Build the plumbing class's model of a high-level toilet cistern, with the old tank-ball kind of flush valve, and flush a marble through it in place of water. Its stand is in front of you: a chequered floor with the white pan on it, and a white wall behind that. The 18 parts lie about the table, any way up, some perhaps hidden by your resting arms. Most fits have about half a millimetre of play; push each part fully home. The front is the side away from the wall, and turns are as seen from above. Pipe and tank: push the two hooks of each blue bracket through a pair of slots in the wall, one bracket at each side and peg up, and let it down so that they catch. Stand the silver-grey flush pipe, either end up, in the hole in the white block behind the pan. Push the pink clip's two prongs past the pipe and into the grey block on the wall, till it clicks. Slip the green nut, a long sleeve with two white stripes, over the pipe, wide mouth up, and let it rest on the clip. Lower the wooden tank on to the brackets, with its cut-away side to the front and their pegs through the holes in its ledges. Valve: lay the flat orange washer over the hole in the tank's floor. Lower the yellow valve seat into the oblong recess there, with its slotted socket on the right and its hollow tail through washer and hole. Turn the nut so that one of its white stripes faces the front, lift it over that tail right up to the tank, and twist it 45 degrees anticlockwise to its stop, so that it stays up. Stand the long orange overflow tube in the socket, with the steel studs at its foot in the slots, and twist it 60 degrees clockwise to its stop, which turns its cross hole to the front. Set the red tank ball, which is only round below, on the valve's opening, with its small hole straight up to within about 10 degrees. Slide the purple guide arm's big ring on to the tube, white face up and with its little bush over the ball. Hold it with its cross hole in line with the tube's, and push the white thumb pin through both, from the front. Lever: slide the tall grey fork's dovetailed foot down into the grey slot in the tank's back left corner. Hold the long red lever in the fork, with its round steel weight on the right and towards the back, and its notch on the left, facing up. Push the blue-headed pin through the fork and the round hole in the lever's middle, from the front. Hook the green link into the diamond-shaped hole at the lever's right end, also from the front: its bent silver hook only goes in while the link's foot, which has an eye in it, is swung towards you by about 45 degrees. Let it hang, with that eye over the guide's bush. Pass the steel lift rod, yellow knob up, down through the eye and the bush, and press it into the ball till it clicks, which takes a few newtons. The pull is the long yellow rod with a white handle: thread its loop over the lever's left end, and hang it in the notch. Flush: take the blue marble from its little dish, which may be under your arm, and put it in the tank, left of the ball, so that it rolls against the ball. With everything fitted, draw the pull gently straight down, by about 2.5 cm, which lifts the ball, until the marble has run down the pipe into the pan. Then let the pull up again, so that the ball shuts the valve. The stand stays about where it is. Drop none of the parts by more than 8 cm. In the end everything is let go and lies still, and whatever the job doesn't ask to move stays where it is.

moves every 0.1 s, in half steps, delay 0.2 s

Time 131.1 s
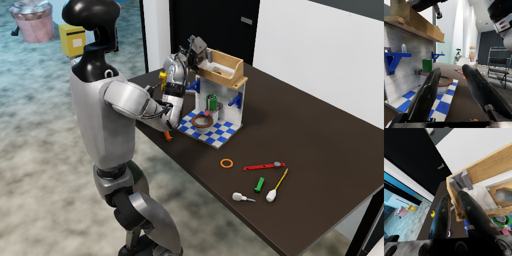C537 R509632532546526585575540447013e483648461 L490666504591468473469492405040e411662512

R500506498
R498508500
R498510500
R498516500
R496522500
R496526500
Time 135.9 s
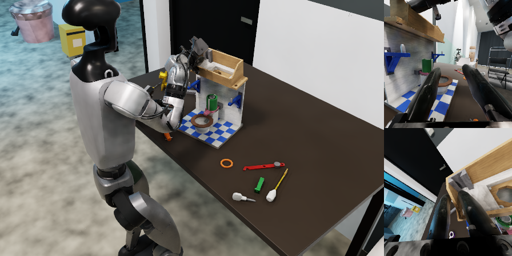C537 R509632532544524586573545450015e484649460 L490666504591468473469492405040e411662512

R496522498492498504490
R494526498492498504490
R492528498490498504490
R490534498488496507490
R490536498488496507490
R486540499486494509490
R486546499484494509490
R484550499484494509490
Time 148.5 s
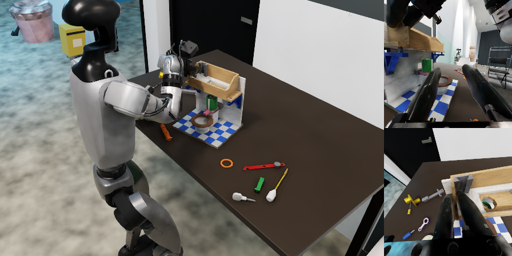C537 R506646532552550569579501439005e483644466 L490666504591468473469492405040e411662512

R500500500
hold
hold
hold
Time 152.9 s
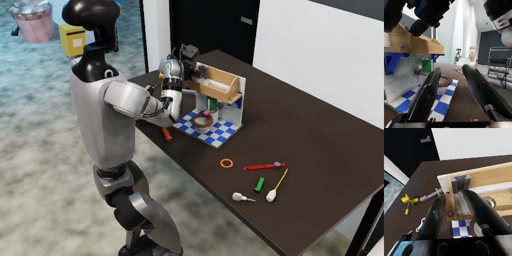C537 R507649532553550569579502438034e484646463 L490666504591468473469492405040e411662512

hold
hold
R492496492
R485490483
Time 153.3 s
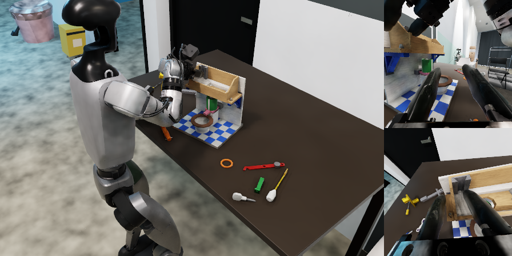C537 R507648532553549569579502438034e484646464 L490666504591468473469492405040e411662512

R481484475
R483484473
R489490480e496506498 Le502500500
R496498490e506502494 Le502500500
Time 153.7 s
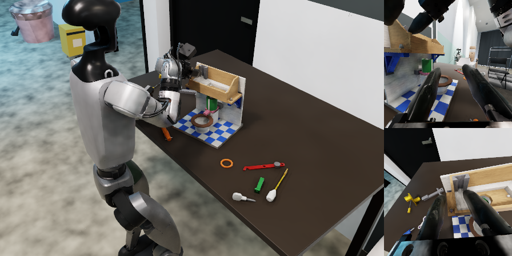C537 R504646529553549569579502439034e482647464 L490666504591468473469492405040e411662512

R491496486
R491496488e502502496 Le502500500
R485492485
R495494478502496494500
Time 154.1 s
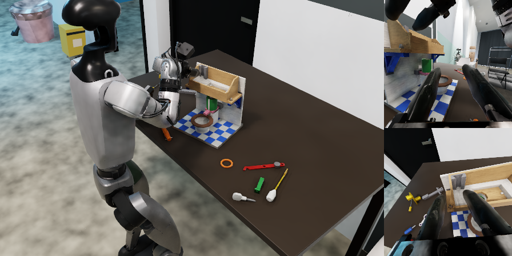C537 R503644527553549569579502438034e482647463 L490666504591468473469492405040e411662512

R501494474505492486500
R508502454503484472500
R505508438500476462500
R499522422494468464500
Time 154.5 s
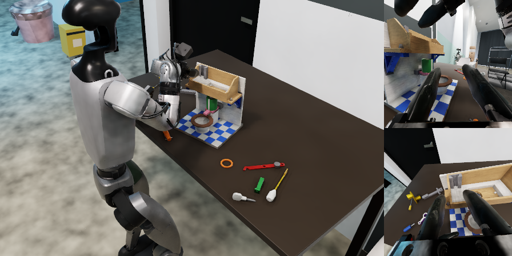C537 R502643522554545572580499441034e483649459 L490666504591468473469492405040e411662512

R492534414491464470500
R498554414479464483500e548486358
R506564420472468493500e542464362
R522576421462474510500
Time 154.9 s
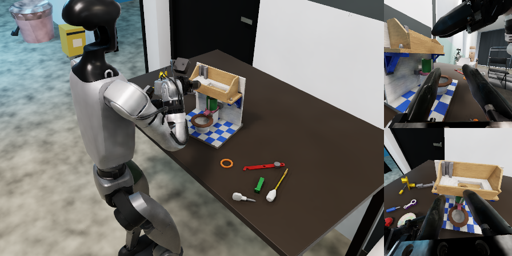C537 R503649508547539579588479458034e490652440 L490666504591468473469492405040e411662512

R538582418457482520500
R562574409453496528500
R578566404453508534500
R581556396458520542500
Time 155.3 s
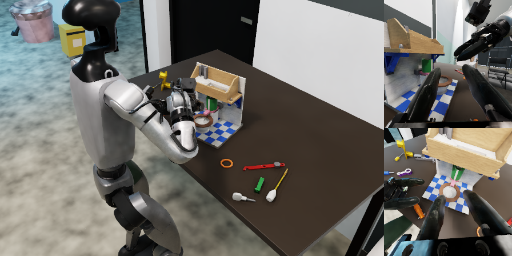C537 R507664492532561572595475479034e496643419 L490666504591468473469492405040e411662512

R585550390460526546500
R582534398466526542500
R580526406470524535500
R573526423473510523500
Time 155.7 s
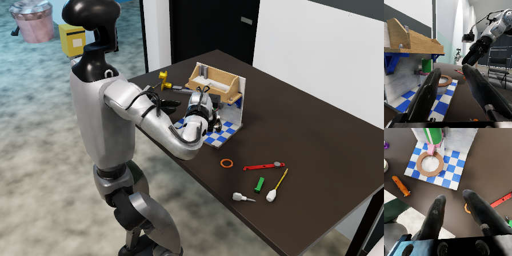C537 R520673475518584551597493476034e499632413 L490666504591468473469492405040e411662512

R565528435475498513500
R549532442470484505500
R537536440468480503500
R526540459478488501500
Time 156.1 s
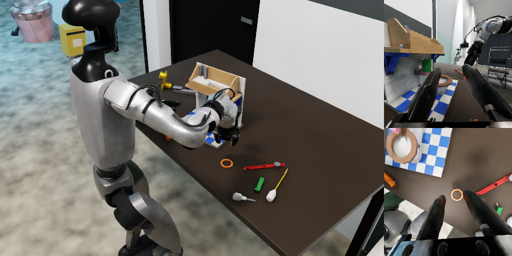C537 R530678464506593536597503475034e503625415 L490666504591468473469492405040e411662512

R519542481490498498500
R516524493
R516506491498504496500
R516496491500504496500
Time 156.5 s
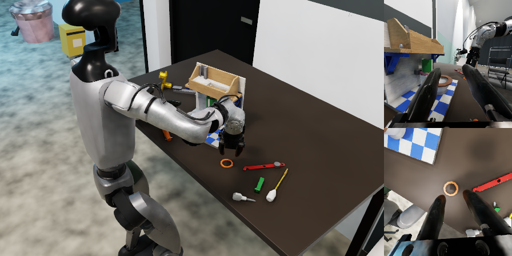C537 R532685460501597526599504485034e504625419 L490666504591468473469492405040e411662512

R514496491
R514494493502506496500
R514494493500506496500
R512494495
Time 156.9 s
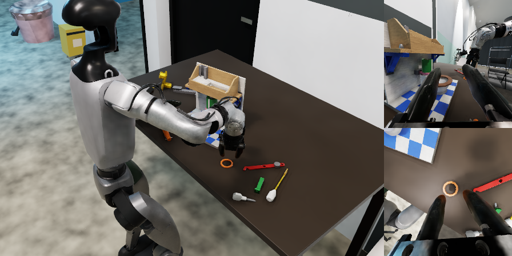C537 R532686459501597525599503485034e504626419 L490666504591468473469492405040e411662512

R510496496
R506496498
R504496500
hold
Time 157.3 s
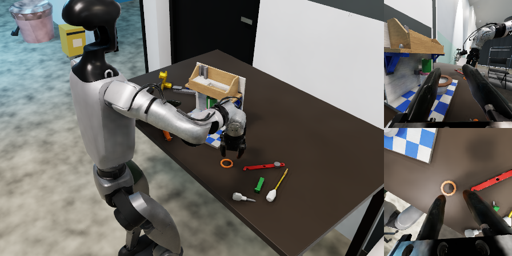C537 R533686459502597525598502483034e504626419 L490666504591468473469492405040e411662512

hold
hold
R502506500500500500489
R502512500500500502489
R502516502500500502494
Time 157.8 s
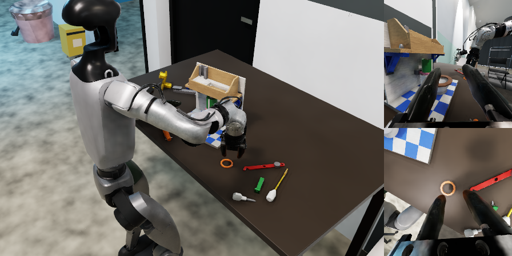C537 R534685459503597525598502483032e504626419 L490666504591468473469492405040e411662512

R500520502
R498518502
R498518502
R496520502
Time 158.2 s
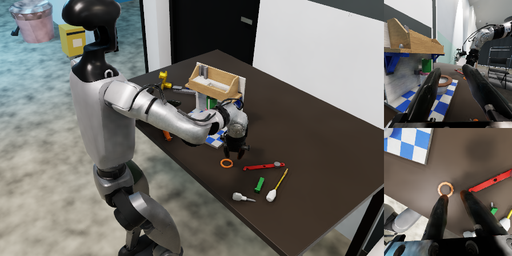C537 R535687459504597525598501482024e504627420 L490666504591468473469492405040e411662512

R494524502
R494524502
R496522502
R496522502
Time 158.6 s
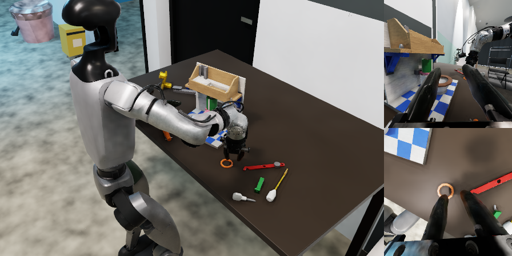C537 R535690460503597526598502482024e504628421 L490666504591468473469492405040e411662512

R496518500
R494520502
R496520502
R494522502
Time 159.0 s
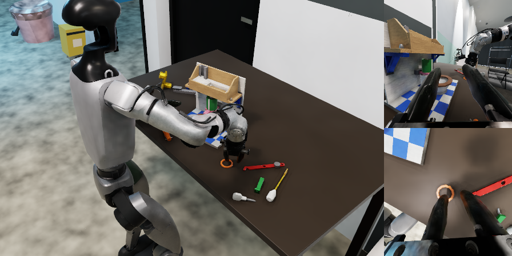C537 R535692460503597526598502482024e504630422 L490666504591468473469492405040e411662512

R496518500
R494516500
R494512500
R494510500
